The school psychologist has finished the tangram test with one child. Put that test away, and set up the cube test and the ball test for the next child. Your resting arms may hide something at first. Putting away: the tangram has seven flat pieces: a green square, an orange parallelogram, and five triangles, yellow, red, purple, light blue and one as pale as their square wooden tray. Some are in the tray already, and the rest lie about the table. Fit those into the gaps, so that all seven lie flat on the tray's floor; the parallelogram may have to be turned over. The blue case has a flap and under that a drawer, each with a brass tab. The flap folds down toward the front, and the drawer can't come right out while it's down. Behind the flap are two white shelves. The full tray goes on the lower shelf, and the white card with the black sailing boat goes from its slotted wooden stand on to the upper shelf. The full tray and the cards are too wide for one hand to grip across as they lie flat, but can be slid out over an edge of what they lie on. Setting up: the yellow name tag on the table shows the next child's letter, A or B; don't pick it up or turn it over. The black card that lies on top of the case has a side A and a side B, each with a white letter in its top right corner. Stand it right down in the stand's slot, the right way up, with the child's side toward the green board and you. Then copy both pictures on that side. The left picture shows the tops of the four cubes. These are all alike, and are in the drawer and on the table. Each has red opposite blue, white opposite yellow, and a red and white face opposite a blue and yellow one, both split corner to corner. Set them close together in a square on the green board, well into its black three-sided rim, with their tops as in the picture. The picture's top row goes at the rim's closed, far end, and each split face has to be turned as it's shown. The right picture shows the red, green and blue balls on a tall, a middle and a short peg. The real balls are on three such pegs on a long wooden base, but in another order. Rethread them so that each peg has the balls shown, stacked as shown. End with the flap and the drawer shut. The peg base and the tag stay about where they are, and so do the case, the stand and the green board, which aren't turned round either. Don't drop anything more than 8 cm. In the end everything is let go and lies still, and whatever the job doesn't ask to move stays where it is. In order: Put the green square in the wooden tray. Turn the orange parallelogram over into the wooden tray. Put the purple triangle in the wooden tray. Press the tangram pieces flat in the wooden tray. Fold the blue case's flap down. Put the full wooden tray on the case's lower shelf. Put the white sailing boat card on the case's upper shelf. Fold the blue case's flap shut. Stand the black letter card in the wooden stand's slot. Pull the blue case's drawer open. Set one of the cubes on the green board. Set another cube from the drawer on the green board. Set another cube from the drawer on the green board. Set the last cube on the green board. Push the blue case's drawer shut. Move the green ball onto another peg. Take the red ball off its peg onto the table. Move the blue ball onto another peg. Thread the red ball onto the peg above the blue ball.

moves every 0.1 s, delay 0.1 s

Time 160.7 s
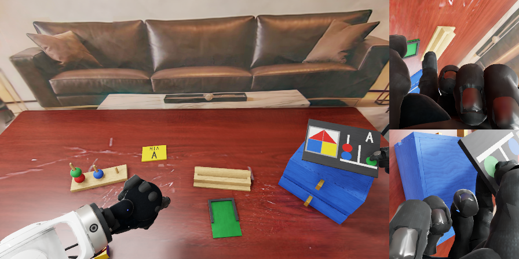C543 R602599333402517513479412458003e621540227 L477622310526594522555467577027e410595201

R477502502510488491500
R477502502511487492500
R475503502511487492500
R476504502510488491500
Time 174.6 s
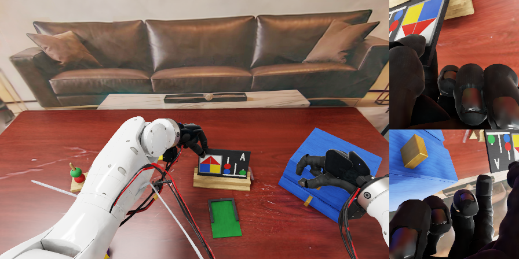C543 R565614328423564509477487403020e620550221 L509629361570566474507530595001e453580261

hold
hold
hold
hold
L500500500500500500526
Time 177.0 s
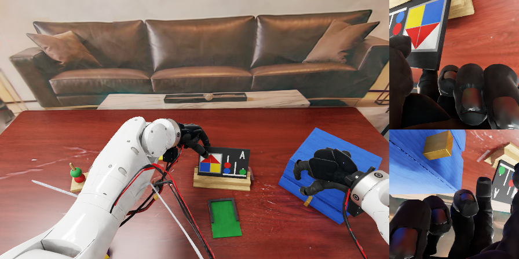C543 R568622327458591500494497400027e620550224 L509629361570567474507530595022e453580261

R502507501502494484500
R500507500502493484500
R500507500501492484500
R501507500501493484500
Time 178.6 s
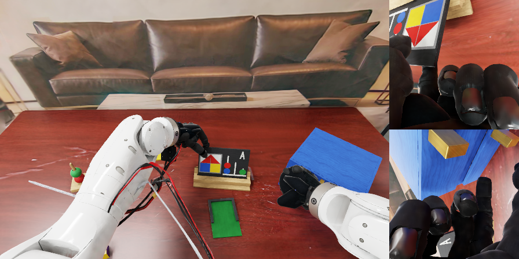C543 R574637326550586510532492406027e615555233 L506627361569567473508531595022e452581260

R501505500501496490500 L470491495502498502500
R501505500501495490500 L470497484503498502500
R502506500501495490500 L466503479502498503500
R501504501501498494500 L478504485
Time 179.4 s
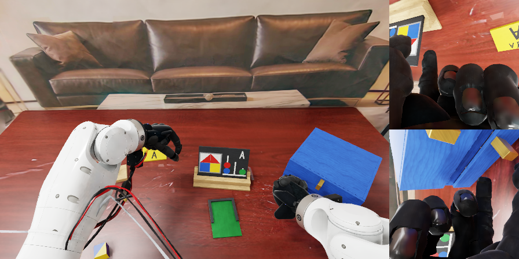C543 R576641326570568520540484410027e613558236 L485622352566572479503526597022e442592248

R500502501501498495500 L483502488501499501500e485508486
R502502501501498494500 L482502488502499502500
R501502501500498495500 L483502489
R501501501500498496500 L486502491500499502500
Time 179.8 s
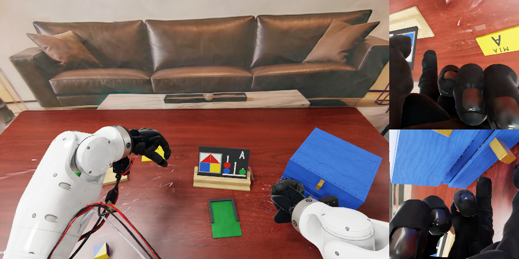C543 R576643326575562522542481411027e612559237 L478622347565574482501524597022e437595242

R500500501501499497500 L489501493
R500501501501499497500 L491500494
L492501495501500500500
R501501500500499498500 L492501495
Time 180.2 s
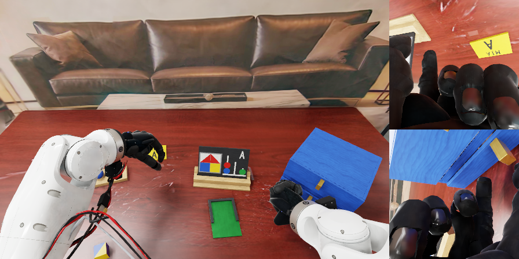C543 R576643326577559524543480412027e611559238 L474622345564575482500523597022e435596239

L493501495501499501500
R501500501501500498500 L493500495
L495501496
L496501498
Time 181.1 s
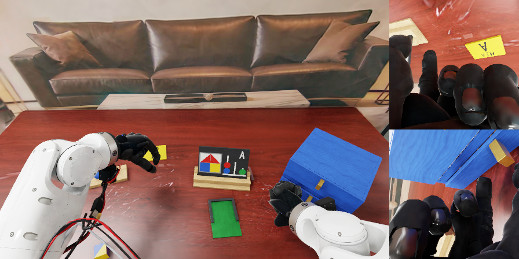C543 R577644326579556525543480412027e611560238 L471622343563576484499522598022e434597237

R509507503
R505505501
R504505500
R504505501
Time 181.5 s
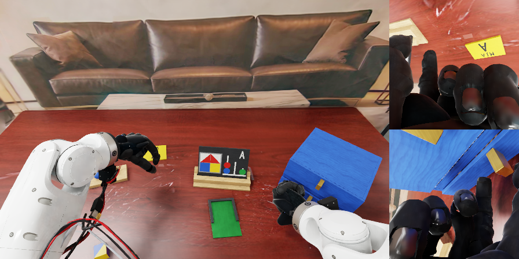C543 R580645327579556525543480412027e610560238 L471622343563576484499522598022e434597237

R505505501
R504505501
R504506501
R504505500
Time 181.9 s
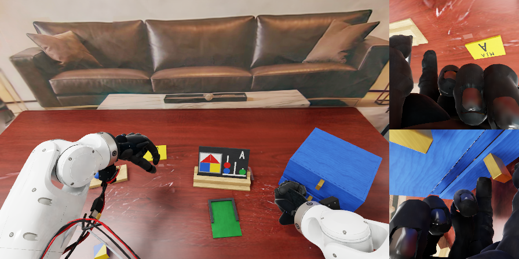C543 R582647328579556525543480412027e610560238 L471622343563576484499522598022e434597237

R502503499
hold
hold
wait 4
R500500500499500499471
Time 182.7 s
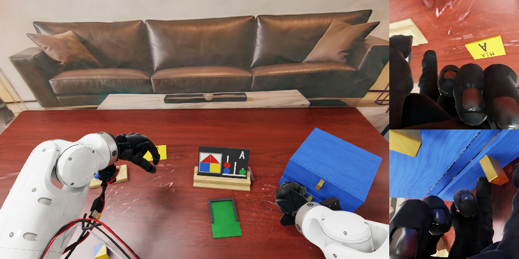C543 R582648328579556525543480412027e610561238 L471622343563576484499522598022e434597237

R500500500500500499471
R500499501500500500493
R500499501500500500493
R500499501500500500493
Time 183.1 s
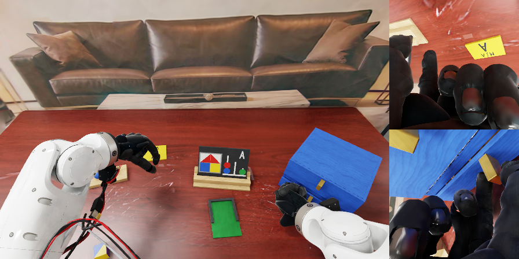C543 R582648328579556525543479412010e610561238 L471622343563576484499522598022e434597237

R492499492
R483499483
R478499478
R477499477
R477499477
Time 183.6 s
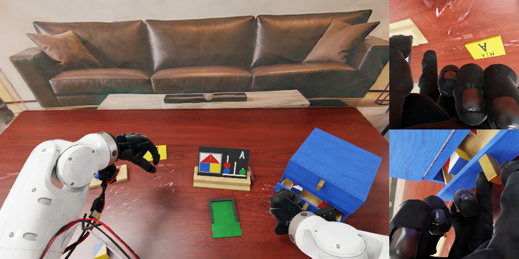C543 R576648321579556525543479412010e610561237 L471622343563576484499522598022e434597237

R477499478
R486499487
R487499488
R486499487
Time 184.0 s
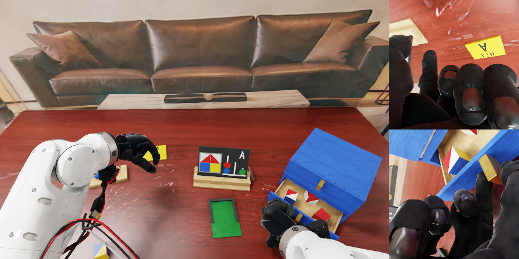C543 R569648314579556525543478412010e610563236 L471622343563576484499522598022e434597237

R485499486
R491499492
R492499494
R492499493
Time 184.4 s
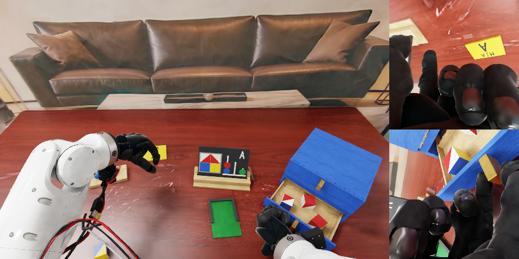C543 R565648310579556525543478412010e610564236 L471622343563576484499522598022e434597237

R491499493
R492499494
R493499495
R493499495
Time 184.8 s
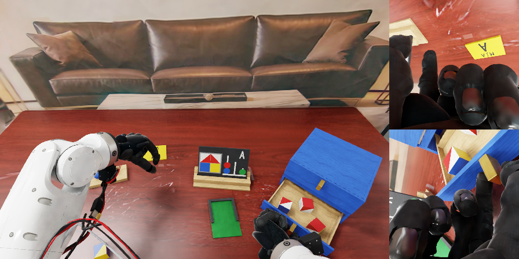C543 R563648307579556525543478412010e609565236 L471622343563576484499522598022e434597237

R493499495
R493499495
R495499497
R497499499
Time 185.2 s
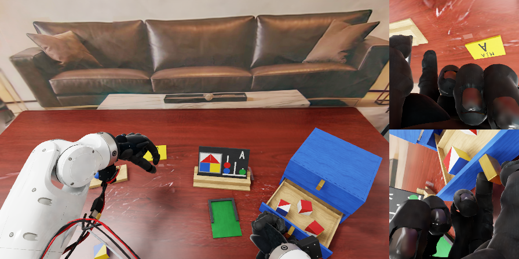C543 R561648306579556525543478412010e609565236 L471622343563576484499522598022e434597237

R498499500
R498499500
R498499500
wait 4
R499500501500500500521
R499500501500500500521
R500500500500500500513
R502502498
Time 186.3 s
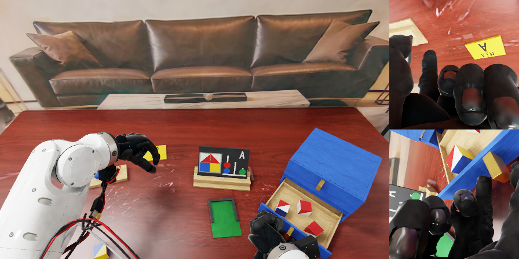C543 R560648306579556526543479412024e609565236 L471622343563576484499522598022e434597237

R502502498
R502502498
R502501499
hold
hold
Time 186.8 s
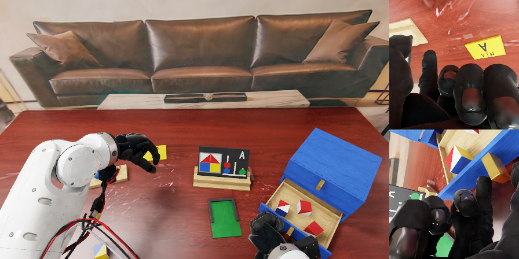C543 R560648306579556525543479412024e609565236 L471622343563576484499522598022e434597237

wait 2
R490486499499499503518
R479471498498498505518
R486462510498496512509
R500463519496494517500
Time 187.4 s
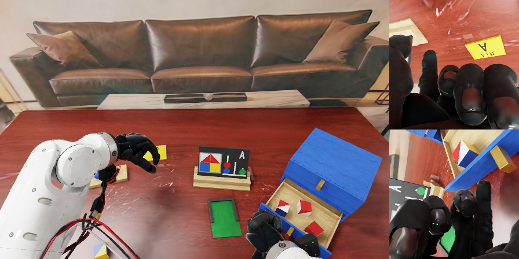C543 R556642305575562525546478414040e611562235 L471622343563576484499522598022e434597237

R512469525496495516500
R510475525497495517500
R511485524496496517500
R514490524496496516500
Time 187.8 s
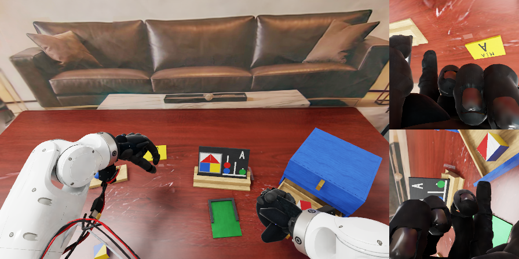C543 R558632312554581524558485420041e617552230 L471622343563576484499522598022e434597237

R513497524496496516500
R513501522496496515500
R510502515498498509500
R507504512499499506500
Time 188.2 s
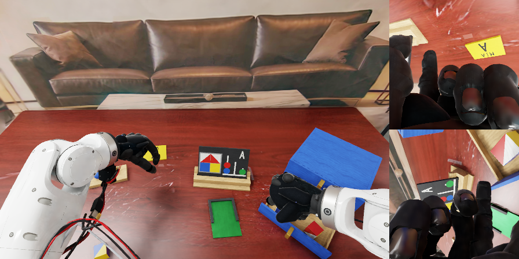C543 R562632320533592521566494425041e618549230 L471622343563576484499522598022e434597237

R502507509498498506500
R503507508498499505500
R502505507499499504500
R502505506499499503500
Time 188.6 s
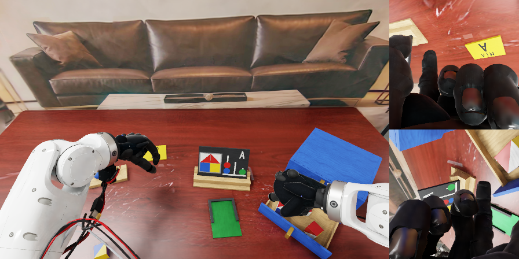C543 R563634323525595519568497426041e617551232 L471622343563576484499522598022e434597237

R502505505499499503500
R501505505499499504500
R501505505499499504500
R501504503
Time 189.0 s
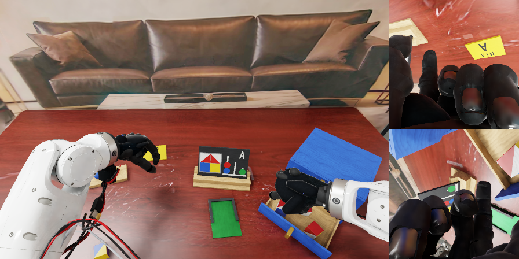C543 R564636325520596518569499428041e616552233 L471622343563576484499522598022e434597237

R500501502
hold
hold
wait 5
R499508500
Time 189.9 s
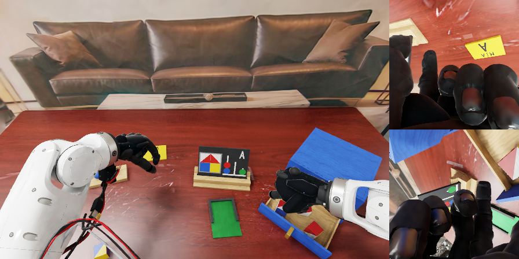C543 R564637325519597518569500428041e615553234 L471622343563576484499522598022e434597237

R498515500500499500500
R499513499
R500512499
R501511500
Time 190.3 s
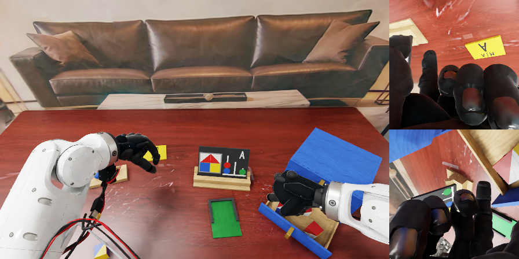C543 R564641326519597518570500428041e614555235 L471622343563576484499522598022e434597237

R500512499
R501507499
R500506499
R500507499
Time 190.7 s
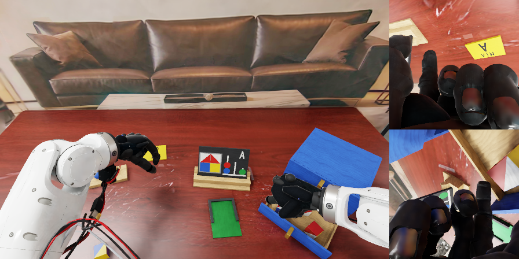C543 R564644326519597518570500428041e613557236 L471622343563576484499522598022e434597237

R500508499
R501508499
R501507500
R500505499
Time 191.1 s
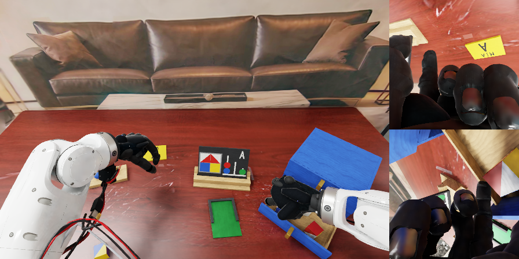C543 R564647326519597518570500428041e612558237 L471622343563576484499522598023e434597237

R500502499
hold
hold
R500501499500500500466
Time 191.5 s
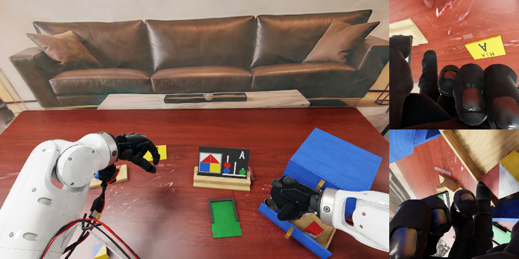C543 R564647326519597518570500428041e612558237 L471622343563576484499522598023e434597237

R500501500500500500466
R500501500500500500483
R500500500500500500483
R500500500500500500483
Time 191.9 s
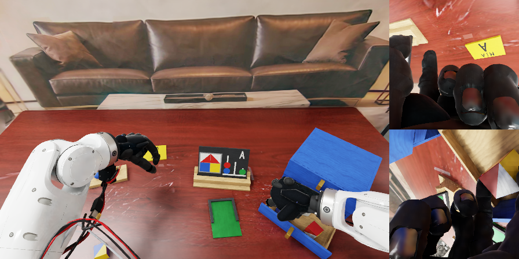C543 R564647325519597518570500428030e612558237 L471622343563576484499522598023e434597237

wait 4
R500491500
R500482500
R499469501
R498462501
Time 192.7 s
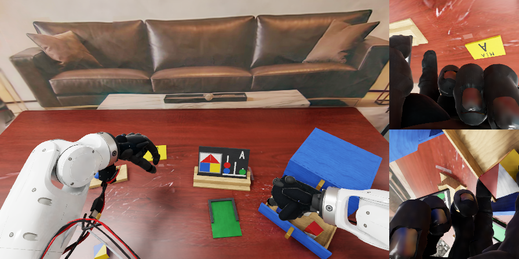C543 R564644325519597517570499428030e613556236 L471622343563576484499522598023e434597237

R493466496501507501490
R488473491501515500490
R482482484501517500490
R480487482500517501490
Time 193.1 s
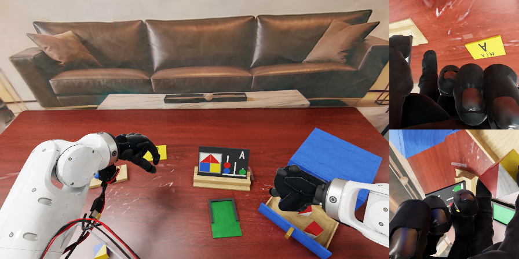C543 R561632323522596515558500418030e617551231 L471622343563576484499522598023e434597237

R481492481499517501490
R482494482500517501490
R481498482500517501490
R480501482500517501490
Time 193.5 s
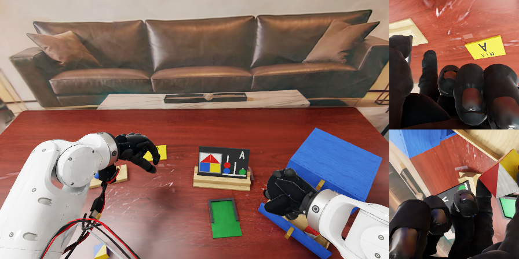C543 R556629316525596509534500406029e617552229 L471622343563576484499522598023e434597237

R479504481499517501490
R479506481499517501490
R479508482499517501490e484528508
R480510481499518501490e481530508
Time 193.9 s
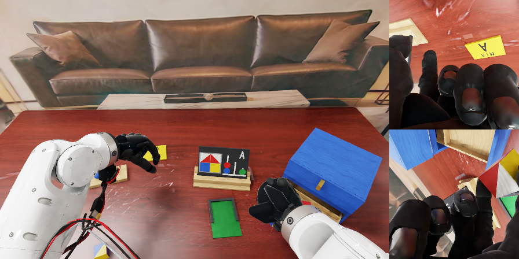C543 R549631310527596502508500400029e613559232 L471622343563576484499522598023e434597237

R481513482499518501490
R480515483499517501490
R482520483499517501490
R484522484499515501490
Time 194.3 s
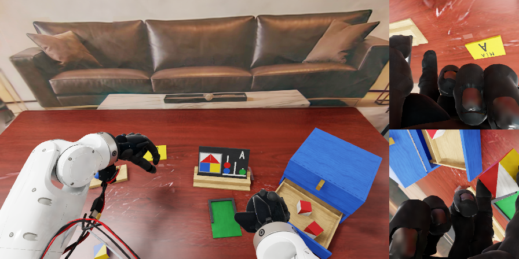C543 R543635303526596495481500402029e604571236 L471622343563576484499522598023e434597237

R489518488499511500490e478528493
R493516493499507500490e483524486
R497516494499505501490
R499514496499504500490
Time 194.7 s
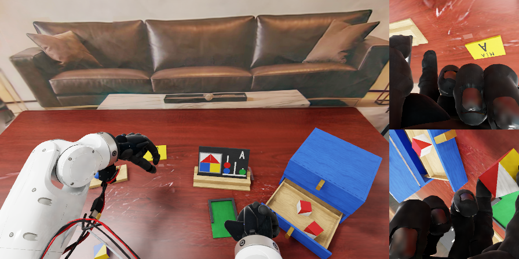C543 R538642299525597492467500405029e596581234 L471622343563576484499522598023e434597237

R499511498500503500490
R498509498e491513486
R499506498e492513483
R500506498
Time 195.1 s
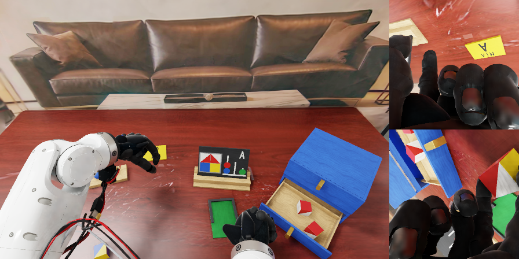C543 R538646298525597491465500406029e593585232 L471622343563576484499522598023e434597237

R501506500
R501506500
R500507500e494508490
R500505500e494507491
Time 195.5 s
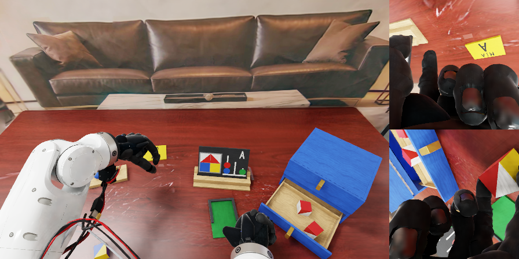C543 R538649298524597491465500406029e592587229 L471622343563576484499522598023e434597237

R501503499
hold
hold
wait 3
R500500500500501500518
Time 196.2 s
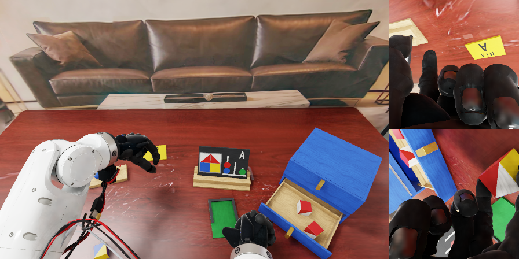C543 R538650298524597491464500407029e591588227 L471622343563576484499522598023e434597237

R500500500500501500518
R500500500500501500511
hold
hold
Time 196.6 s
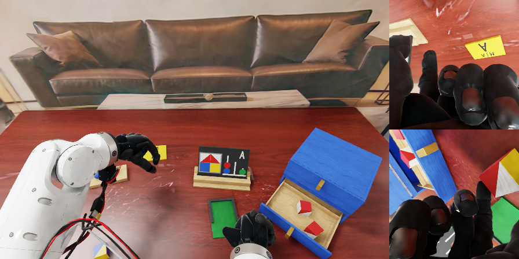C543 R538650298524597490464500407040e591588227 L471622343563576484499522598023e434597237

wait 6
R500484500500498500508
R500468500499497500508
R499471503500490502500
R498483503500484503500e523483493
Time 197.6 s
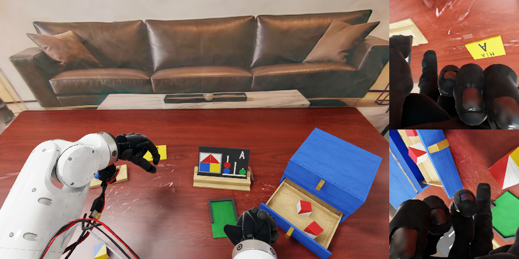C543 R538643298524597490467498405048e594586227 L471622343563576484499522598023e434597237

R502490501499482502500e525482491
R501491500499482503500
R502492501499482503500
R501493501499482503500
